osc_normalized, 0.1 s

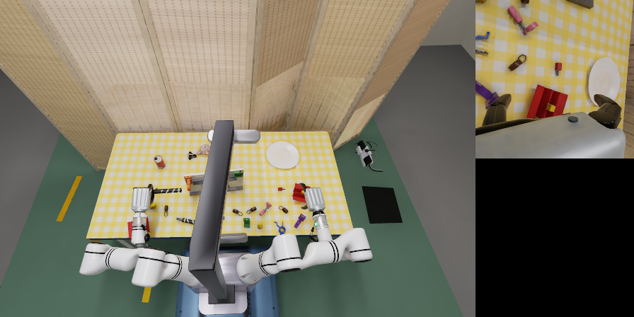R 341 -397 194, 48 31 -82, 85 5 52, 104, tips -4 40 132, -5 160 140, -14 89 85, -32 88 81, -51 93 79. L 393 347 192, 63 -30 -71, 75 1 66, 22, tips 13 73 133, 16 119 139, 20 86 84, 37 87 77, 56 94 73. Camera -163 -44 1365, 53 -3 -85, -5 -100 1

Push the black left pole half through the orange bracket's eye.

[0.000, 0.000, 0.000, 0.000, 0.000, 0.000, -1.00, 0.000, 0.000, 0.000, 0.000, 0.000, 0.000, 0.000, 0.000, 0.000, 0.000, 0.000, 0.000, 0.000, 0.000, 0.000, 0.006, -0.015, 0.002, 0.007, -0.010, 0.009, 1.00, 0.000, 0.000, 0.000, 0.000, 0.000, 0.000, 0.000, 0.000, 0.000, 0.000, 0.000, 0.000, 0.000, 0.000, 0.000]
